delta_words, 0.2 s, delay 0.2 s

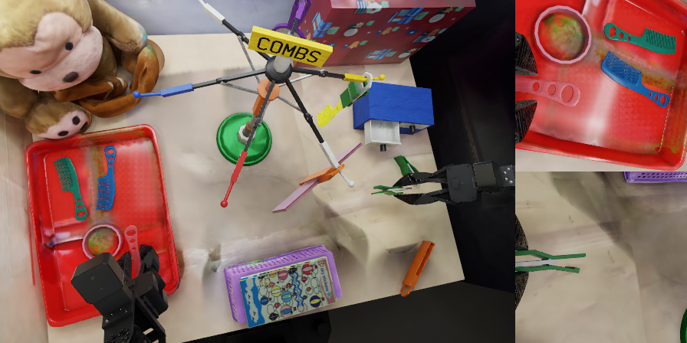R 473 651 86, -56 83 -2, -3 0 100, 19. L -142 635 -54, -25 84 48, 89 0 46, 22. Camera 731, 17 97 18, 99 -17 0

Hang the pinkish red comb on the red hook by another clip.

R left 1 near 1 tipaway 0 close 19 L left 4 up 12 near 5 ccw 2 tipleft 1 close 22
